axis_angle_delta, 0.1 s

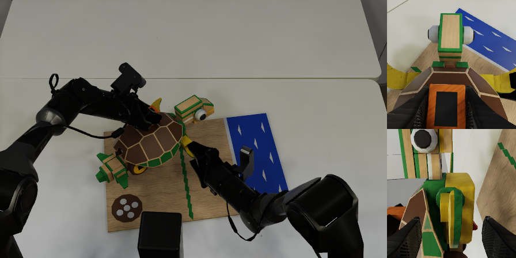R 356 -4 133, 74 64 -17, -14 -10 -98, 52. L 414 100 207, 36 -62 -69, -75 -64 18, 28. Camera -239 -34 1082, 58 3 -82, 6 -100 0

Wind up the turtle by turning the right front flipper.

right position: 0.3 0.1 0.2; rotation: -0.70 -0.71 0.01 0.7; gripper: 1.0
left position: 0.0 0.0 0.0; gripper: 0.0
